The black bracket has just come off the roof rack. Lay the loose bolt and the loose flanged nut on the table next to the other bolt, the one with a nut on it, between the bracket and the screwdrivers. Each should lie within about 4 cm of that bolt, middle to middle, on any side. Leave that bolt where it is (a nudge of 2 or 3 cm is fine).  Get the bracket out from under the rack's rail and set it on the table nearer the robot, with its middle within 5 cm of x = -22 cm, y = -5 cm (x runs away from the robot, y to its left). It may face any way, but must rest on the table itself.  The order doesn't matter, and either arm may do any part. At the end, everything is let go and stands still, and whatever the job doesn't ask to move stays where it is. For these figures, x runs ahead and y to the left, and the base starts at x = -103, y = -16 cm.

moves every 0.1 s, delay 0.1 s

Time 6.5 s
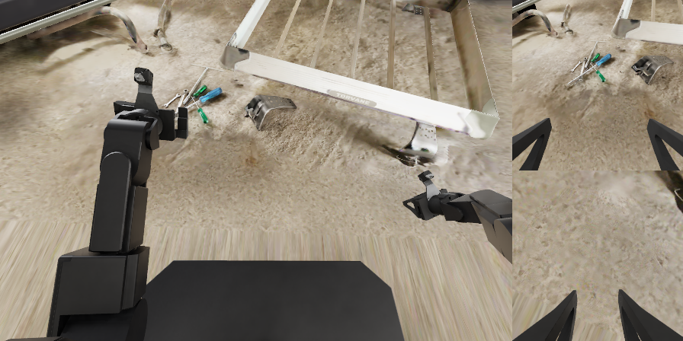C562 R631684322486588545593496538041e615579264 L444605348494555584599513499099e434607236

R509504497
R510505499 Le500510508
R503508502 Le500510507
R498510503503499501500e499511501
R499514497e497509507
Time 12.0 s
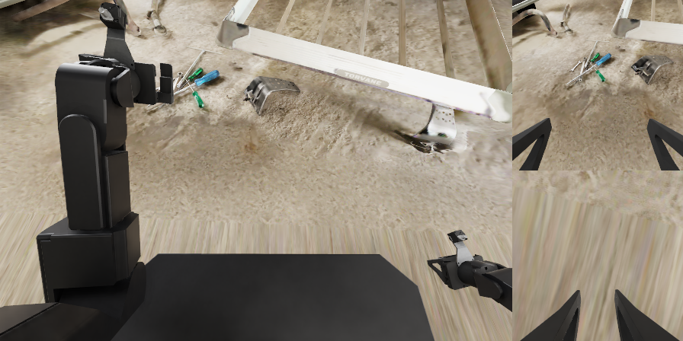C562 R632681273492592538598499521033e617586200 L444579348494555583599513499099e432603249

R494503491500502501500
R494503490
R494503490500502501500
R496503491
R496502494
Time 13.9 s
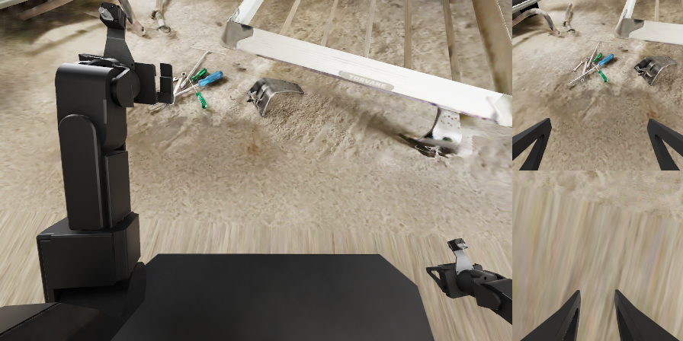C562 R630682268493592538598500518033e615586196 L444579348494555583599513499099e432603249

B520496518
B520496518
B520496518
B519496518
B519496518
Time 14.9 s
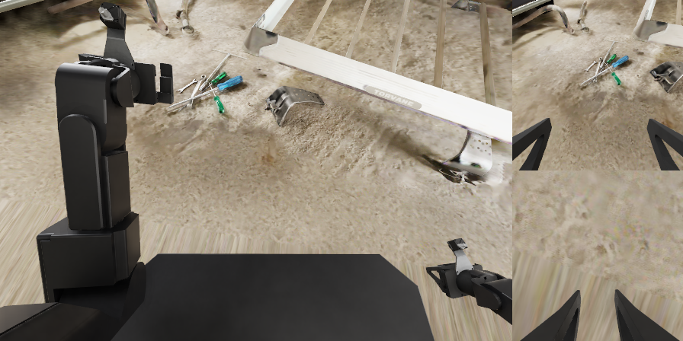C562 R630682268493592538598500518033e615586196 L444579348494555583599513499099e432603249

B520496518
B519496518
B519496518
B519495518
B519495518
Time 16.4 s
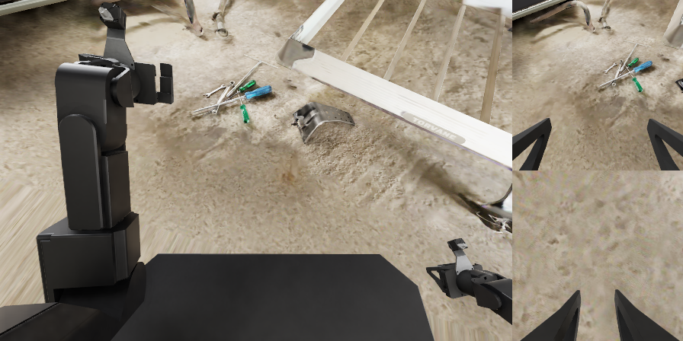C562 R630682268493592538598500518033e615586196 L444579348494555583599513499099e432603249

B520497518
B520497518
B520497518
B520497518
B520497518
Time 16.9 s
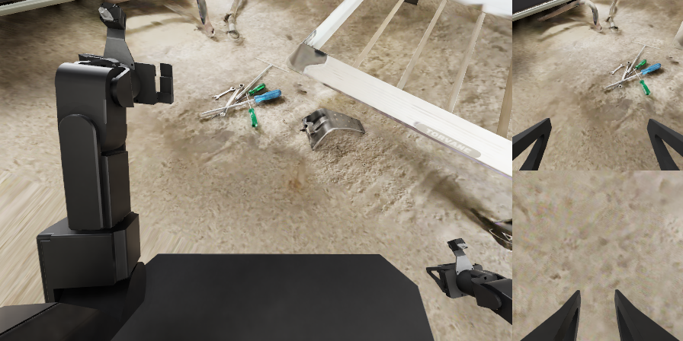C562 R630682268493592538598500518033e615586196 L444579348494555583599513499099e432603249

B520497518
B520497518
B519497518
B519497518
B519497518
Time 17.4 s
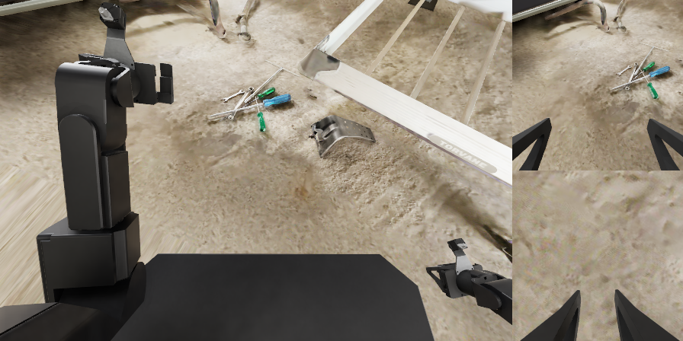C562 R630682268493592538598500518033e615586196 L444579348494555583599513499099e432603249

B520497518
B520497518
B520497518
B520497518
B520497518
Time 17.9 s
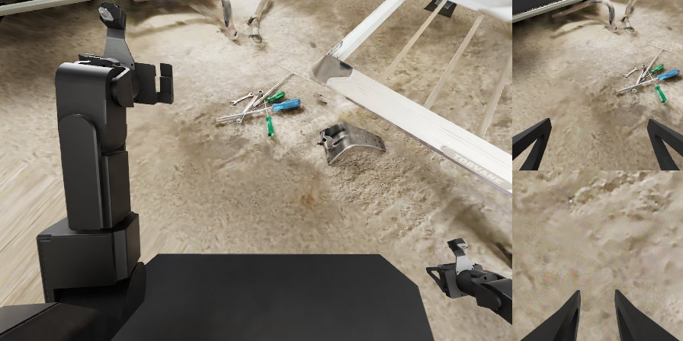C562 R630682268493592538598500518033e615586196 L444579348494555583599513499099e432603249

B520497518
B520497518
B520498518
B520498517
B520497518
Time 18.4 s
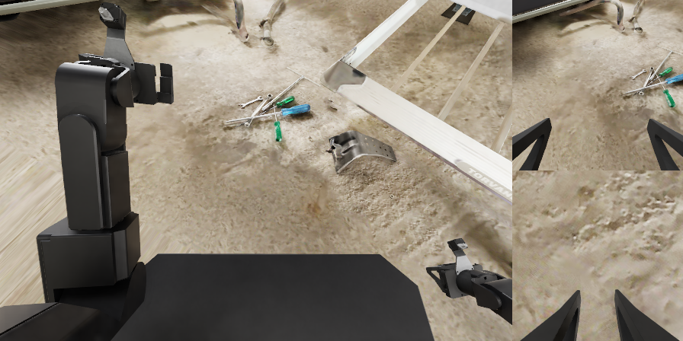C562 R630682268493592538598500518033e615586196 L444579348494555583599513499099e432603249

B520497518
B520497518
B520497518
B520497518
B519497518
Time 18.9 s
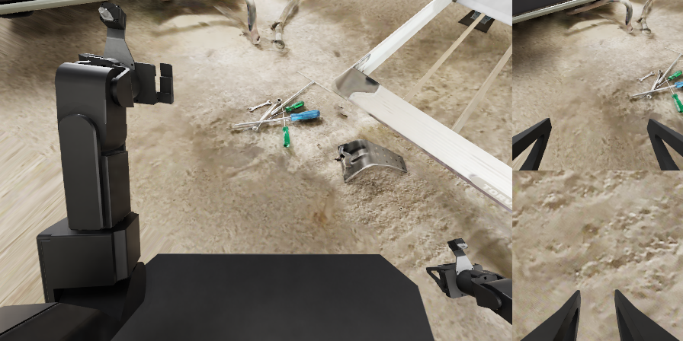C562 R630682268493592538598500518033e615586196 L444579348494555583599513499099e432603249

B519497518
B519497518
B520497518
B520497518
B520497518
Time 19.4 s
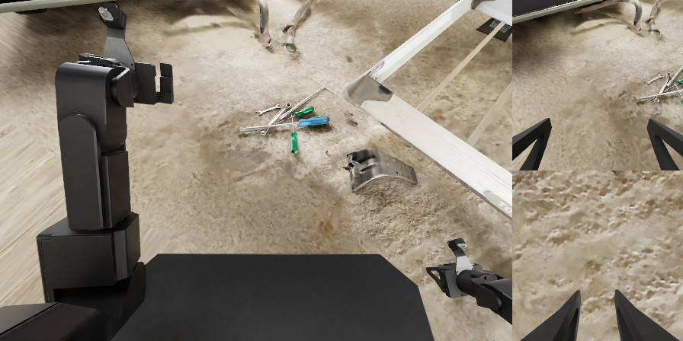C562 R630682268493592538598500518033e615586196 L444579348494555583599513499099e432603249

B520497518
B520497518
B520497518
B520497518
B520497518
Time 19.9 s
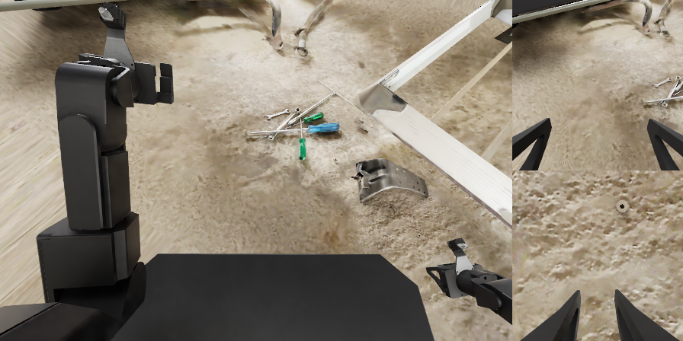C562 R630682268493592538598500518033e615586196 L444579348494555583599513499099e432603249

B520497518
B520497518
B520497518
B520497518
B520497518
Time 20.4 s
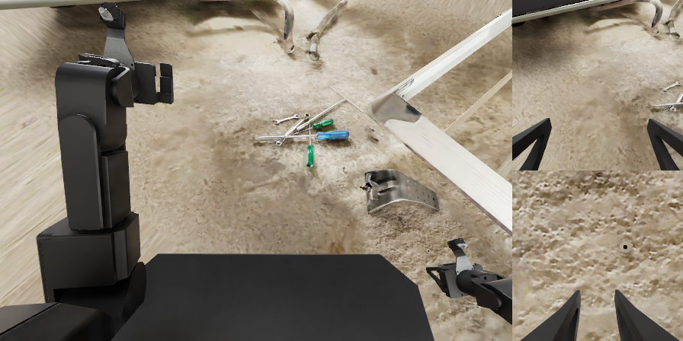C562 R630682268493592538598500518033e615586196 L444579348494555583599513499099e432603249

B520497518
B520497518
B520496518
B520496517
B520496518
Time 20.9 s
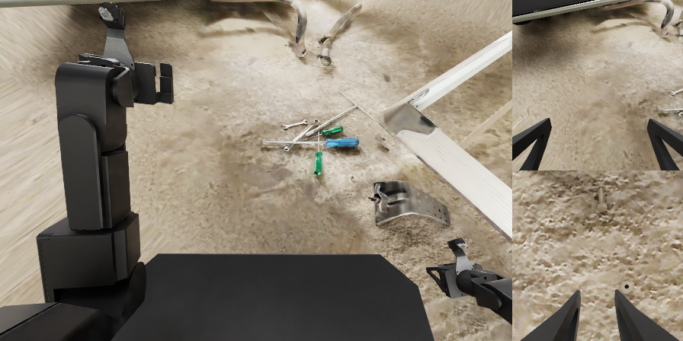C562 R630682268493592538598500518033e615586196 L444579348494555583599513499099e432603249

B520497518
B520497518
B519497518
B519497518
B519497518
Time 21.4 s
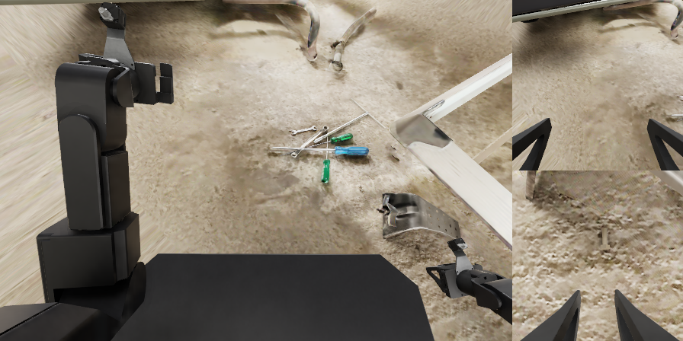C562 R630682268493592538598500518033e615586196 L444579348494555583599513499099e432603249

B520497518
B515497512
B510498507
B506499504
hold
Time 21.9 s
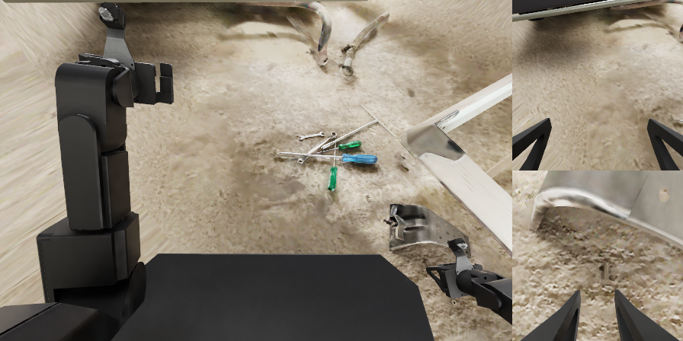C562 R630682268493592538598500518033e615587196 L444579348494555583599513499099e432603249

hold
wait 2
R505508501
R510517501
R508522503
R506520506
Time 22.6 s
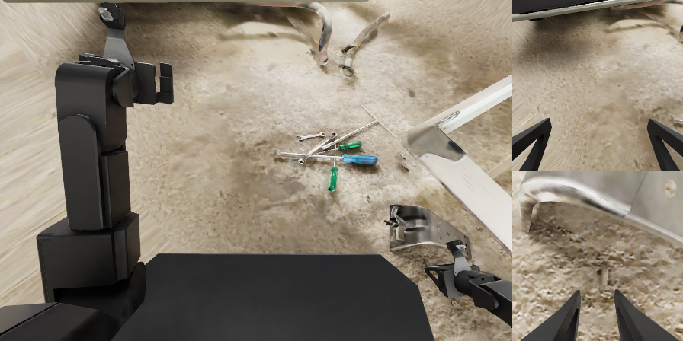C562 R631686269492591540598501517033e615587199 L444579348494555583599513499099e432603249

R503511505500501500495
R502505501500501500495
R501502499
R501502499
R500502499
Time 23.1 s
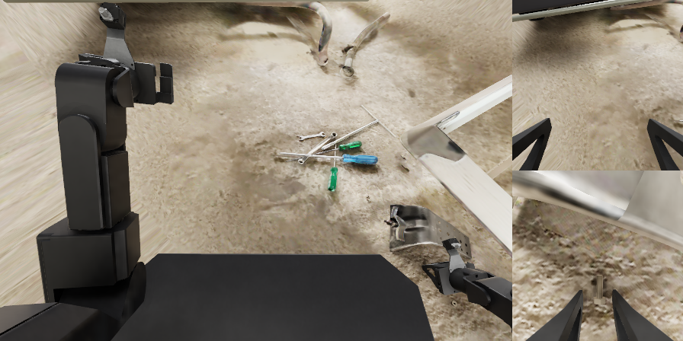C562 R632689270493591540599501517029e615589204 L444579348494555583599513499099e432603249

R500502499
R500501499500500500493
R500501500500500500493
hold
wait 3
R500501500500500500478
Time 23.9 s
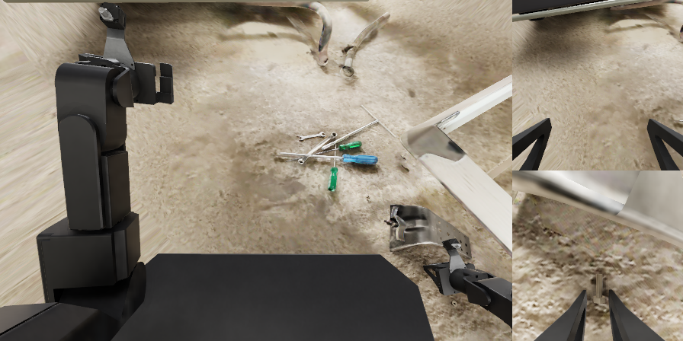C562 R632689270493591540599501516021e615589204 L444579348494555583599513499099e432603249

R500501500500500500478
R500501500500500500491
R500501500500500500491
R500501500500500500491
R501489497
R501477494
R501468499
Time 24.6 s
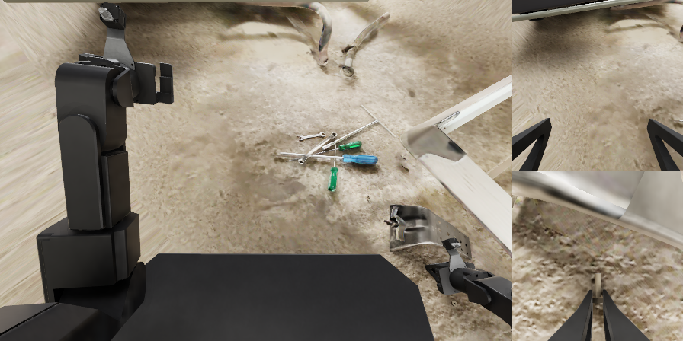C562 R632688270493592539599501516009e615588203 L444579348494555583599513499099e432603249

R502466503
R502475510503499499491
R503486509503498499491
R502496500
R503498498
